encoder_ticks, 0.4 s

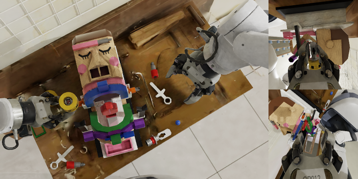R joints 14 -33 -34 -109 121 52 -8, 363 -154 320, -2 42 -91, -83 -52 -22, 64. L joints 33 -54 17 -61 -120 33 -28, 413 122 167, 4 -78 -63, 100 0 7, 22. Camera 175 1 1114, 25 -6 -97, -25 -97 0
2208,1676,1665,810,3422,2643,1959,64,2422,1429,2243,1350,687,2423,1729,22

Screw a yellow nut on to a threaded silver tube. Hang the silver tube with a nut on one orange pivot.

2208,1676,1665,810,3422,2643,1959,64,2424,1421,2240,1350,681,2420,1736,8
